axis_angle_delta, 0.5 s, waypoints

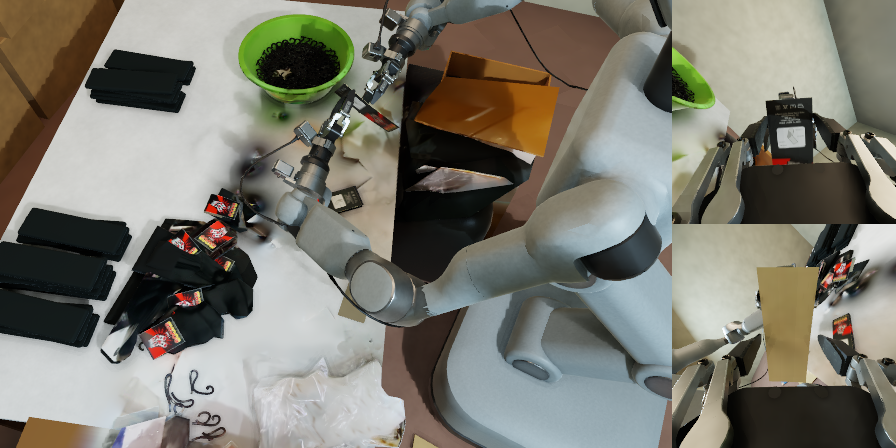R 507 -105 267, 1 97 -25, 50 -22 -84, 78. L 549 -88 290, 7 -95 29, -49 22 84, 63. Camera 151 695 1192, 24 -45 -86, -87 -49 1

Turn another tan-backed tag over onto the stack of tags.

right position: -0.1 -9.1 2.5; rotation: 0.36 -0.55 0.75 0.8; gripper: 8.2
left position: -0.1 3.4 -4.0; rotation: 0.75 -0.65 0.08 20.9; gripper: 5.8
